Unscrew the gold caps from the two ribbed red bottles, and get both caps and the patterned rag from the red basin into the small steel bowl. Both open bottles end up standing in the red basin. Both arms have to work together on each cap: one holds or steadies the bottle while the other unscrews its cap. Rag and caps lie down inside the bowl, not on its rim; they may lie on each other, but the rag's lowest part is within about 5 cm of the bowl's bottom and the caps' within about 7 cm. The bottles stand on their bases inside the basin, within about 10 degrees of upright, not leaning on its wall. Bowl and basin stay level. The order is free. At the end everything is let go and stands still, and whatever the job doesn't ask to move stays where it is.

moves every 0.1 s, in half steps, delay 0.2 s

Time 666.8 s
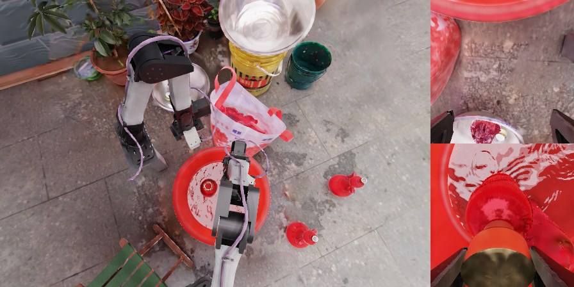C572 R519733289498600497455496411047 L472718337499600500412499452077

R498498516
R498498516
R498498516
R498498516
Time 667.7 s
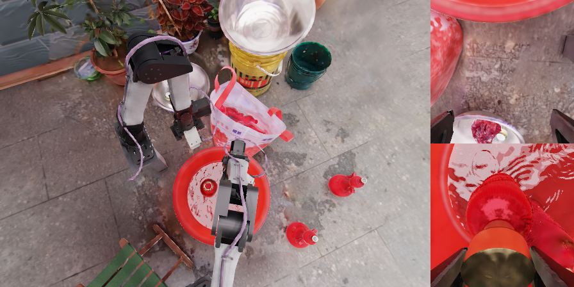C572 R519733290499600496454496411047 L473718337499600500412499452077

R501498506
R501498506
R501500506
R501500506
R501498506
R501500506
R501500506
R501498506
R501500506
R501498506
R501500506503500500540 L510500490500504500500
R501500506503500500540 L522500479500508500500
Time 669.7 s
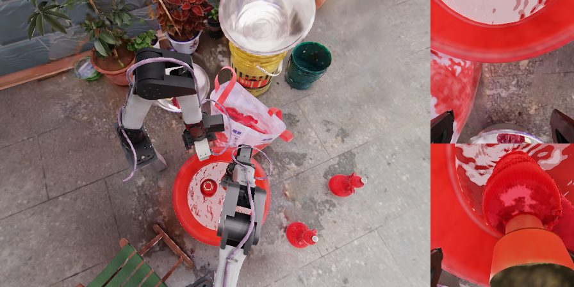C572 R519736294481597515449503414089 L488717323502600501405502469077

R481498482525502553500 L538506449499510507500
R481500482526502554500 L540506450499510507500
R479506478526502554500 L539506451501512506500
R476516469525502555500 L540506450499512507500
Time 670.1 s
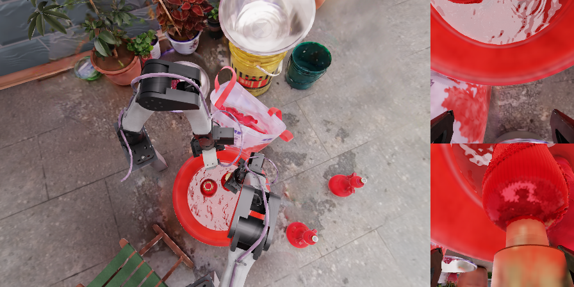C572 R520735295463588531445506417089 L497716314502600500403502477077

R471524462524500557500 L540506450499512507500
R470528458521500557500 L540506450501512506500
R471526459521502557500 L539508451502514507500
R474522462524502557500 L537508450502514507500
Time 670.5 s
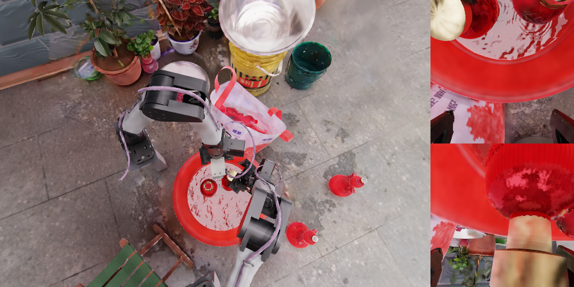C572 R520735296446571545441507419089 L506716305502600500401502485077

R478516467523504554500 L536508455502514507500
R482510471521504550500 L530508462502512507500
R484504475518502545500 L522510472502510507500
R481502475510500536500 L508512486502506507500
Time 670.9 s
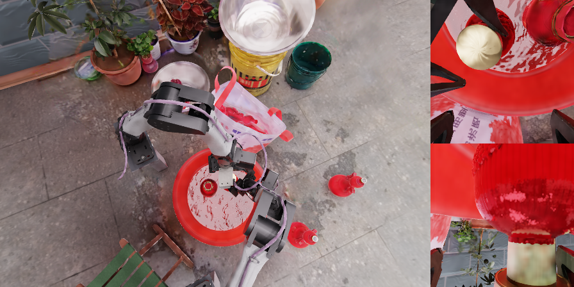C572 R519738295435552555438505422089 L513715296502600500400502494077

R483502474503500528500 L506512489502506507500
R484502472498500522500 L505512491502506507500
R485504470495498519500 L511512486502506504500
R483508466494498518500 L511510486502506504500
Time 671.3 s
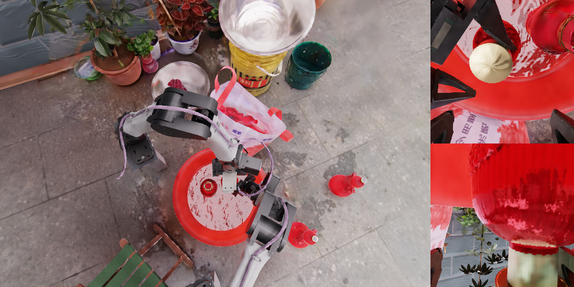C572 R519737296431542559437506422089 L516715294501600500400501496077

R483510466492498517500 L510510487502506504500
R485512468492500514500 L510512490502506504500
R490512471491500511500 L510512490502506504500
R489512476491500508500 L506512492502506504500
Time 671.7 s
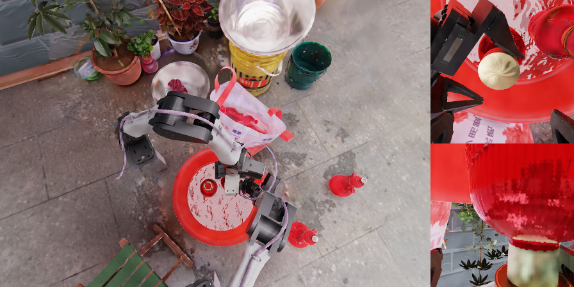C572 R518736295429539559437504422089 L518715291501600500400501498077

R490510484493500505500 L502512497500506503500
R492508488 L500512500
R495504496 L499512502
L499512502
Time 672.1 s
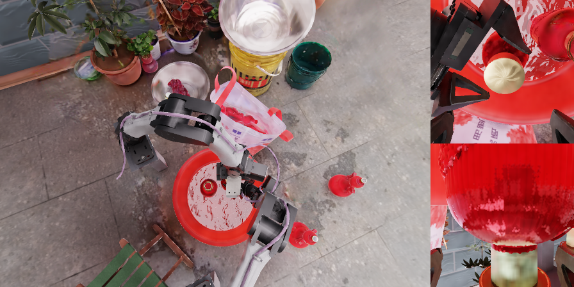C572 R517737292428538558437499422089 L519715290500600500400500500077

L499512502
L499512502
L502506501
hold
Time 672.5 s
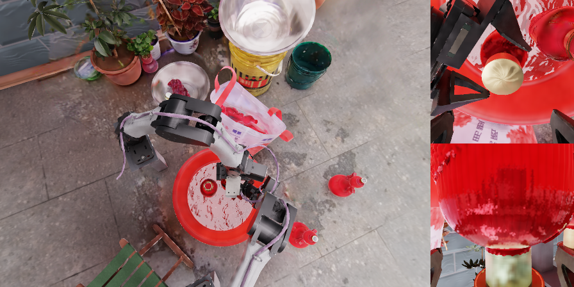C572 R517738291428538558437499422089 L519717290499600500400499501077

L506498499
L503500500
hold
hold
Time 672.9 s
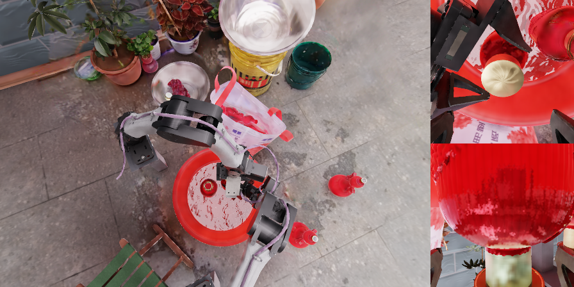C572 R517738291428538558437498422089 L519717290499600500400499502077

hold
R498500496
R493500492501498498500
R492500491
R497498495
hold
R499496502
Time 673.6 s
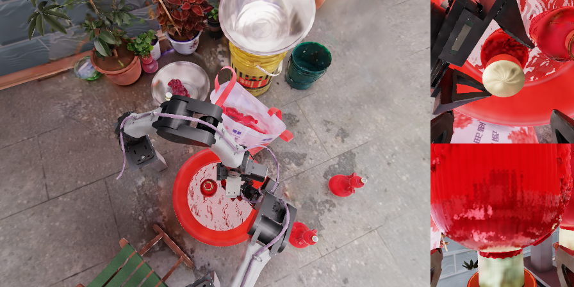C572 R516738290428538557437497422089 L519717290499600500400499502077

R499496502
R499496502
R500496503
R502494504
R502494504
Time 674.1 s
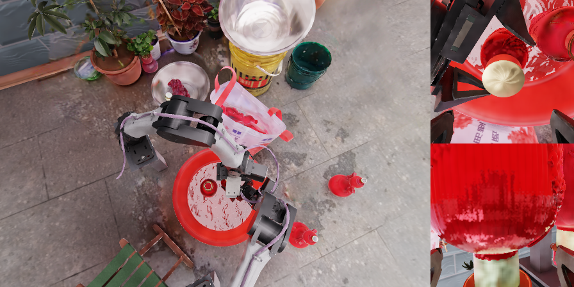C572 R516738290428538557437497422089 L519717290499600500400499502077

R502494504
R502494504
R502494504
R502494504
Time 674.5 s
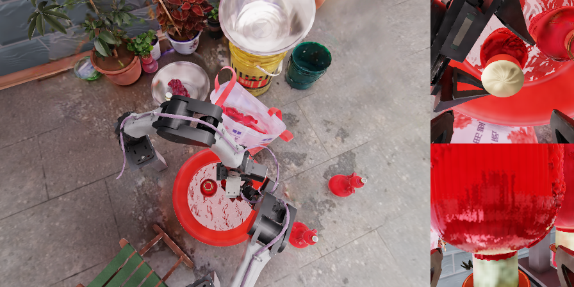C572 R516738289428538557438498422089 L519717290499600500400499502077

R502494504
R502500504 L501510496
R502504504 L499522492
R502512504 L500536487
R502522504 L502542484
R502532504 L508536483
R498544499 L517526485
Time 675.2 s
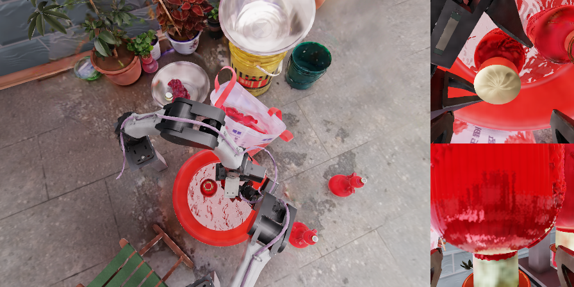C572 R516738290428538558438499422089 L517722290497600501400497502077

R493554489 L526518487498498493500
R490556484492500504500 L527518488499498492500
R493552487495500503500 L524518489498498493500
R493546489 L519516492499498494500
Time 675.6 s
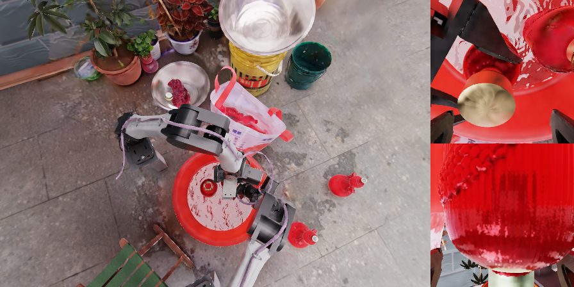C572 R517742291428538558438501422089 L516728289496600501400496502077

R493542489 L519512492
R496544489494500501500 L520510491499500494500
R497548490493502499500 L520510491498500493500
R499548492494502498500 L519512492
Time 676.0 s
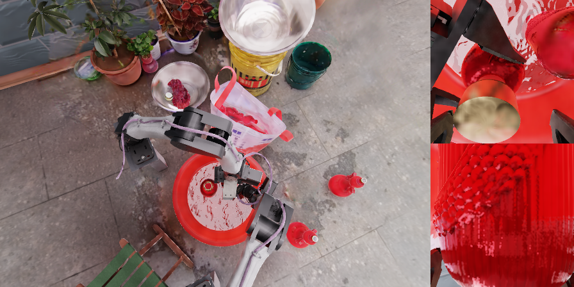C572 R517745292427536558438500421089 L516731289496600501400496502077

R501542493494502498500 L516508492
R501534493494502498500 L516502492
R499528494494502498500 L517498491
R499526494 L517496491
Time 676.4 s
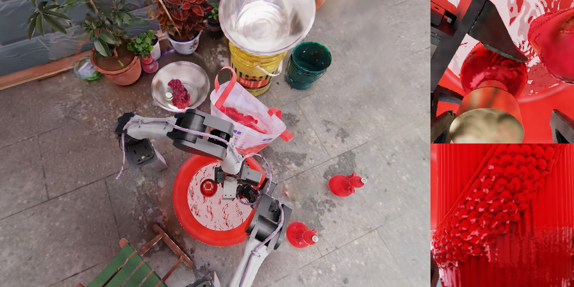C572 R516748291427536557438499421089 L516733289497600501400497502077

R501526493 L516496492
R501526493 L513496493
R499524494 L507498495
R501516496 L502498497
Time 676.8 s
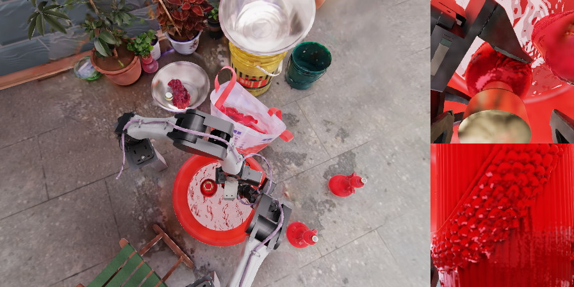C572 R517749291427537557438499422089 L518733289499600500400499502077

R500508497
hold
R497498498
R498496499
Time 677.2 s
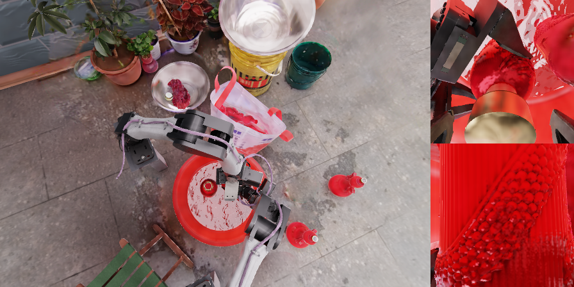C572 R517751291428540557437499422090 L519733288499600500400499502077

R498496499
R498496499
R498496499
R498496499
R497498498
R498498499
R498498499
R498498499502500501460 L502500501502500501460
R498498499502500501460 L502500501502500501460
R502500501501500498460 L502500501502500501460
R502500501501500498460 L498502503502500501460
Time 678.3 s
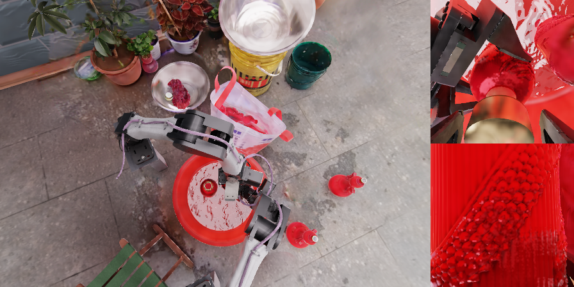C572 R516751290427538557438498422080 L519733288499600500400499502047

R502500501501500498460 L499500502500500500460
L499502502500500500460
L499502502500452500490
L499502502500406500490
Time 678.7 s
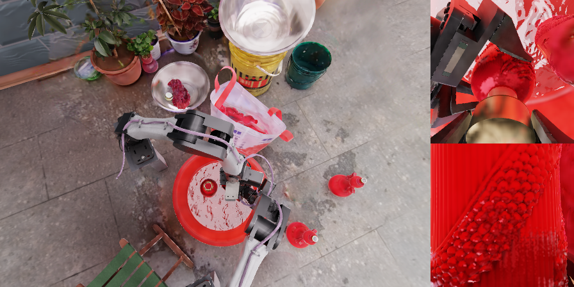C572 R516751291427538557438498422080 L519733288499600500400499502047

L499500502500366500490
L498500503500344500490
L496500502500334500490
L495500503499330502490
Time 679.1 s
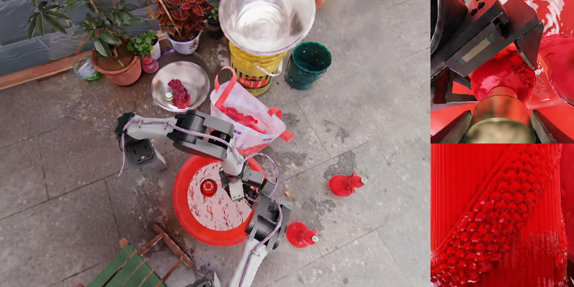C572 R516751290427538557438499422080 L519733288500600500411500455047

L493498502499328502490
L492498501498328503490
L490498500498328503490
L490496497498328503490
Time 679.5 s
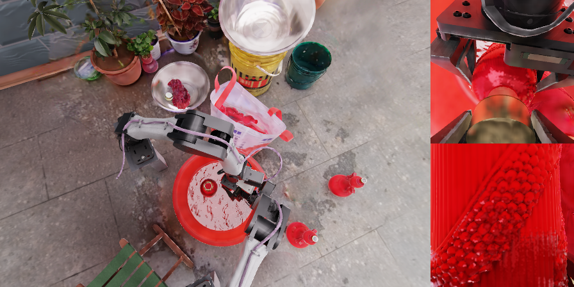C572 R516751290427538557438499421080 L520733289501600501471501404047

L490496497498328503490
R502500504 L488498496496326502490
R502500504 L489494494497372500490
R502500504 L491486493497420500490
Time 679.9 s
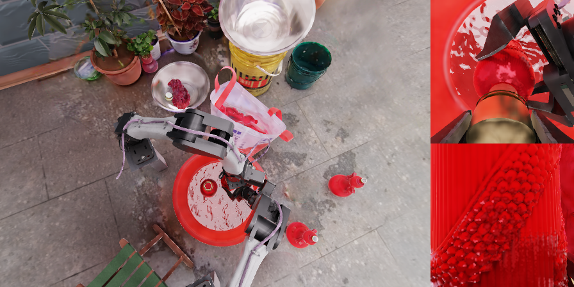C572 R516751290427538557438500421080 L520731289499600503549503413047

R502500504 L492478491496458499490
R502500504 L493478489496478499490
R502500504 L493474489496490499490
L493468489494496501490
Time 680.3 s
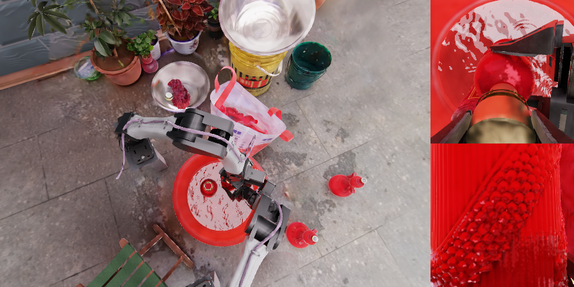C572 R516751290427538557438499421080 L519731290499600503575503433047

L493462487494498501490
L493458487494500501490
L491458485494500501490
L491464485493500502490
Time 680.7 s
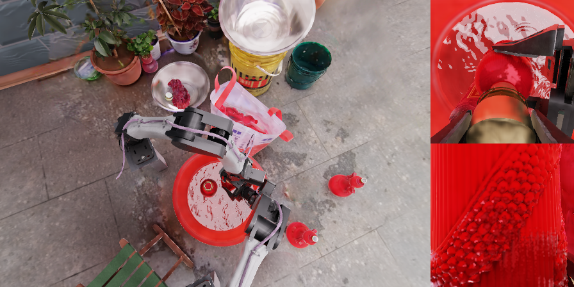C572 R516751290427538557438499422080 L520729290500600504576503435047

L491470485493502502490
L493476487494502501490
L493478487
L493480489
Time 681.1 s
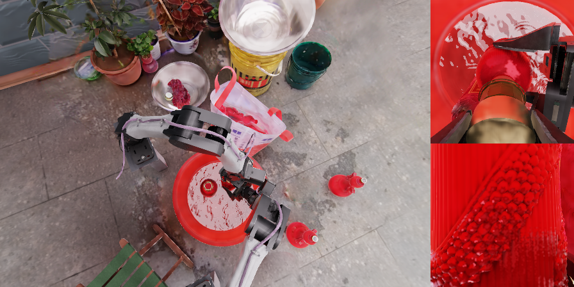C572 R516751291427538557437498422080 L519727290499600503576502435047

L495480491
L499484494
L507486501
L509490505
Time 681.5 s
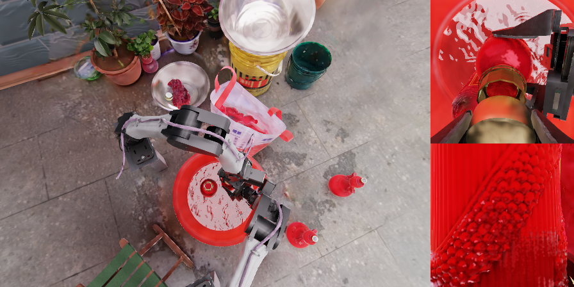C572 R516751291427538557437498422080 L517726287498600500575502434047

L505494507
L503498505
L502502507
L502502507
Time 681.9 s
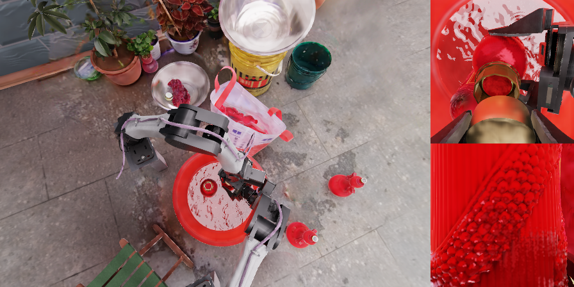C572 R516751291427538557437498422080 L518724287499600500575500434047

L502502507
L502502504
hold
hold
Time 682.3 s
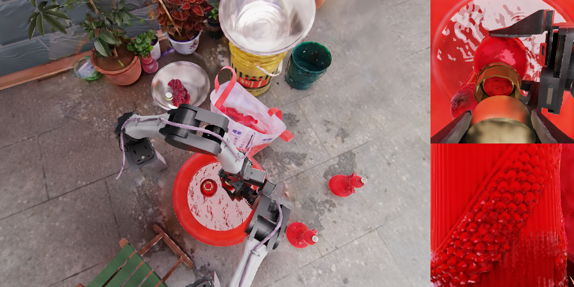C572 R516751291427538557438498422080 L518724287499600500575501434047

hold
hold
R501500498498500499514 L492498514
R501500498498500499511 L485494529
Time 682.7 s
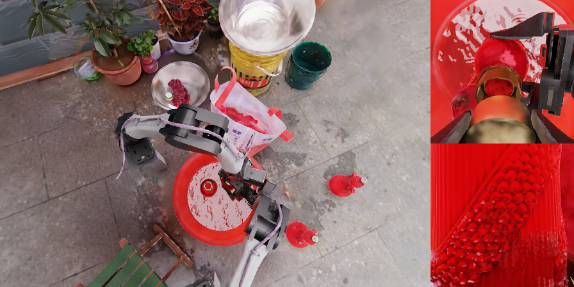C572 R516751291427538557438499422080 L518724288500600501575501434047

R500500500500500500510 L470490550
R497494500 L471484566500498497490
R497478500501500506500 L469486568498496493490
R498466503501498506500 L467490564499494492490
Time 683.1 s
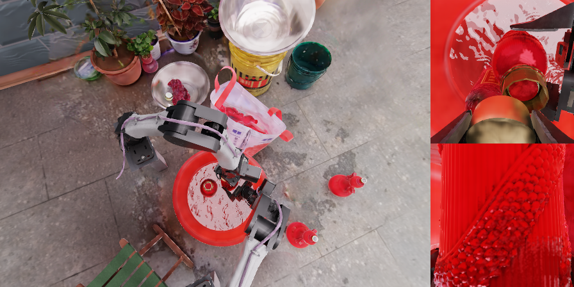C572 R517752291429541557437500422089 L512724294496600502577504436047

R498448503501498506500 L464496558500494490490
R501428508503500505500 L462500557502494488490
R505414509503500502500 L465500557502494488490
R505410509 L467500558503492487490
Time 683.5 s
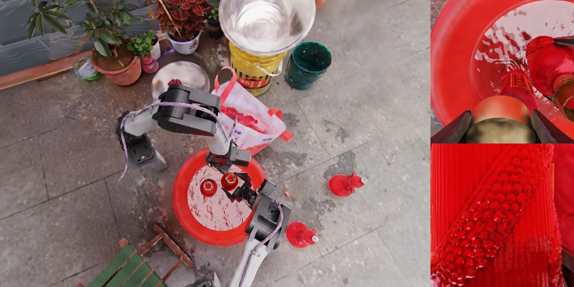C572 R516749289428541556437498422089 L502723305496600502580505441047

R516412500497500495500 L468500559503492487490
R523416487489500488500 L467500561503492487490
R537420473481500479500 L467500561503492487490
R544424464474500472500 L467500561503494487490
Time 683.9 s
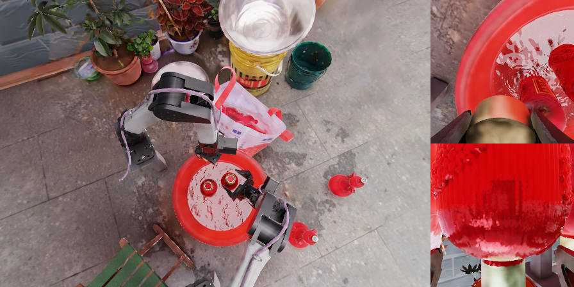C572 R517737290429544556438499422089 L492723315497600504584505446047

R554432451468500467500 L466502562503494487490
R554440441465500464500 L467502564504494488490
R552450431462500465500 L469504568504494488490
R551456423459500465500 L471504569506496487490
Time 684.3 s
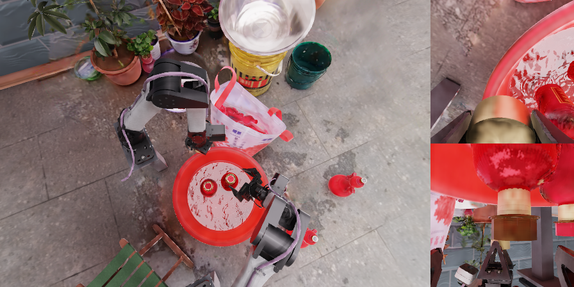C572 R526724288439561551438503422089 L482723325498600505588504453047

R534474438467500477500 L474506571506498487490
R516488454477500487500 L476506575507498488490
R500500467484500498500 L481508579507498488490
R494504472489500501500 L479512581507500491490
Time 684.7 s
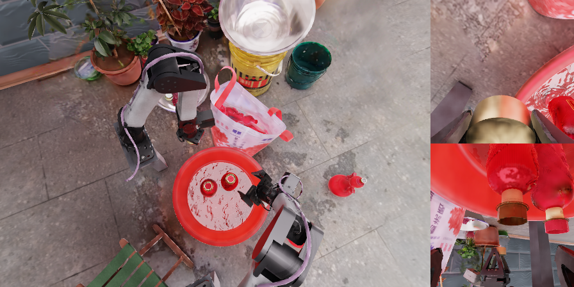C572 R533718282450576543438504422089 L474724336500600506592503461047

R493500479492502504500 L478518579505500494490
R495498483495502503500 L475522577505502497490
R494496488 L476526578504502498490
R499492494 L484526582504502495490
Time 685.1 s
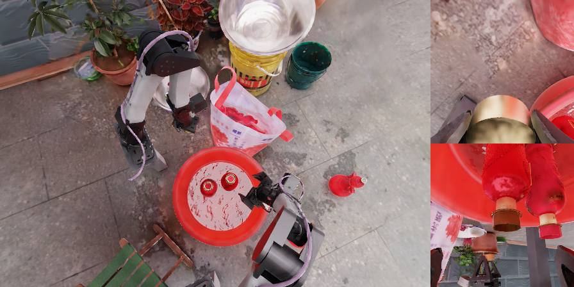C572 R532719279450577539438500421089 L469725349503600509595500468047

R504490501 L490526584504502495490
R505490504 L494528582502502497490
R505494504 L498530577501504496490
L497532572498502499490
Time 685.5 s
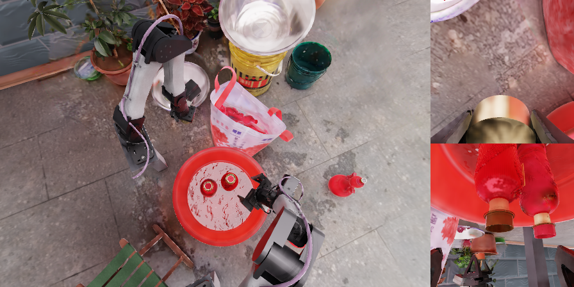C572 R532718278450577539438499422089 L467727364504599513596500474047

L496536566496502499490
L497538564494500498490
L499538563494500498490
L497538562494498498490
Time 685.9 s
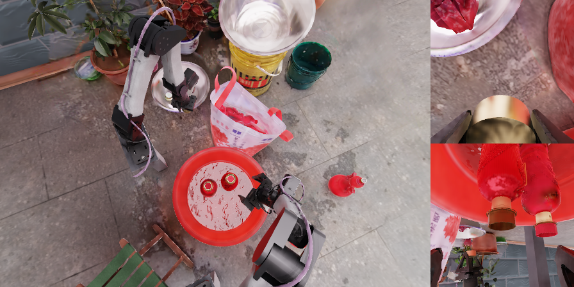C572 R533718278450577539438499422089 L467731379504599517597500477047

L498538560494498498490
L500540561492498497490
L500542561492498497490
L500542561492496497490
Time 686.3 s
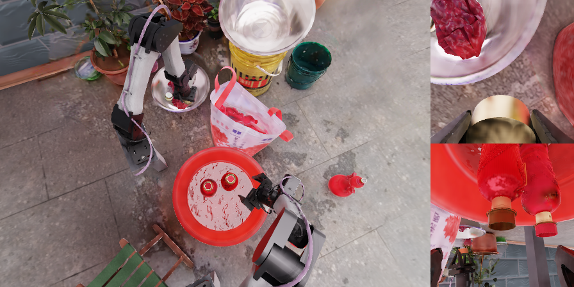C572 R533718278450577539438499422089 L467734393504598518598499481047

L500544558492496497490
L500544558492496497490
L498546557492496497490
L500546558492496497490
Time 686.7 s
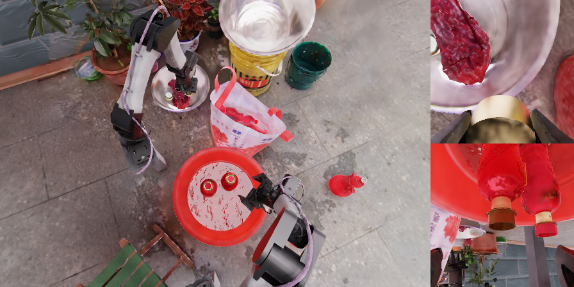C572 R533718278450577539438499422089 L468738407504598520599498486047

L500546558492496497490
L500548558492496497490
L498550557492496497490
L497554556491496495490
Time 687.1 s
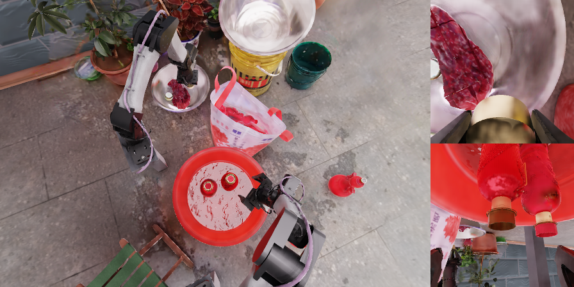C572 R533718278450577539438499422089 L468741421504597522600498490047

L496546528490498497490
L494552518490498497490
L493556509490500497490
L496562518492500497490
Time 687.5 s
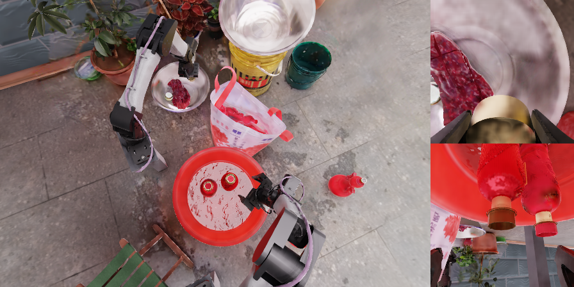C572 R533718278450577539438499422089 L468744432504597522600497494047

L493552505492500497490
L492548497492502497490
L494546495492502497490
L496550499495504496490
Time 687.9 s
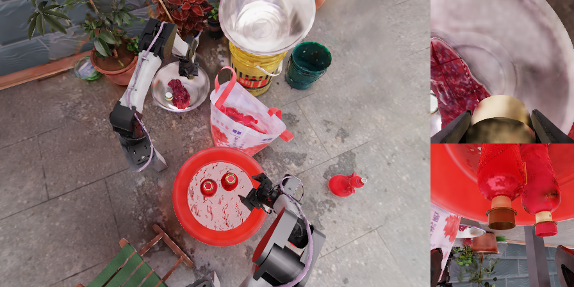C572 R533718278450577539438499422089 L467749435503598521600498496047

L495550496495504496490
L496548492494504495490
L495546493495504496490
L498542496497504495490
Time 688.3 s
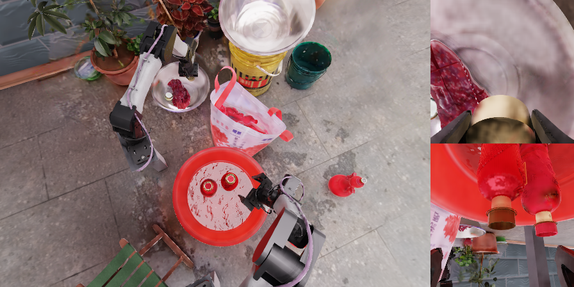C572 R533718278450577539438499422089 L466752437503598521600498496047

L498542496497504495490
L498538493497502495490
L499534492497502495490
L500530487495504496490
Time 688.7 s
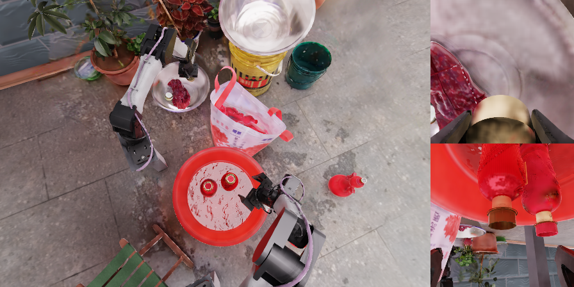C572 R533718278450577539438499422089 L466755438503598521600498496047

L502528488497504495490
L502528488497504495490
L502528488497504495490
L500526490
